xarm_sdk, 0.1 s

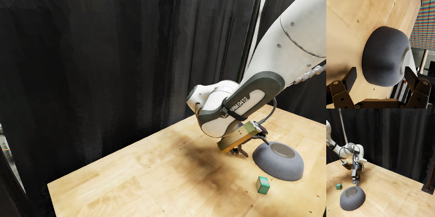R 465 -36 48, -56 -56 -60, -43 -43 80, 87. Camera 277 562 490, 70 -53 -48, -58 -81 4
arm.set_servo_cartesian([464.6, -36.2, 47.7, 127.2, -0.1, -44.9])
arm.set_gripper_position(845)

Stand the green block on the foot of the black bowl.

arm.set_servo_cartesian([460.2, -38.2, 50.5, 126.9, -0.3, -44.7])
arm.set_gripper_position(846)
